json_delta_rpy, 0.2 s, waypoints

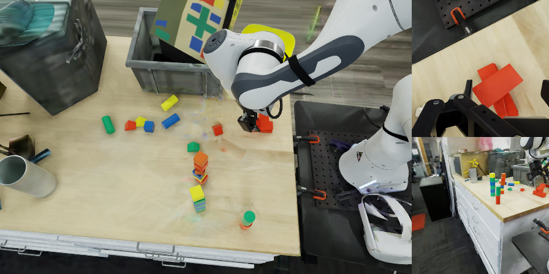R 360 -88 87, -49 5 -87, 42 89 -19, 82. Camera 508 364 824, 4 -45 -89, -100 -8 0

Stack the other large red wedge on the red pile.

{"arm": {"position": {"x": 3.4, "y": -6.8, "z": 2.1}, "rotation": {"roll": 1.8, "pitch": 7.7, "yaw": 11.0}}}
